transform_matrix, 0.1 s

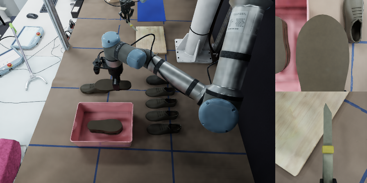R 514 -234 98, -14 22 -97, 84 54 0, 17. L 514 519 224, -1 1 -100, 2 -100 -1, 63. Camera 382 1123 1031, 2 -57 -82, -100 -3 -1
right matrix: -0.518 0.844 -0.140 0.514 0.815 0.537 0.216 -0.234 0.258 -0.002 -0.966 0.098; gripper: 0.017
left matrix: 1.000 0.021 -0.008 0.514 0.021 -1.000 0.008 0.519 -0.008 -0.009 -1.000 0.224; gripper: 0.063

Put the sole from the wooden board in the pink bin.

right matrix: -0.518 0.844 -0.139 0.514 0.816 0.536 0.216 -0.235 0.257 -0.001 -0.966 0.098; gripper: 0.000
left matrix: 1.000 0.026 -0.004 0.510 0.026 -1.000 -0.002 0.536 -0.004 0.002 -1.000 0.233; gripper: 0.023
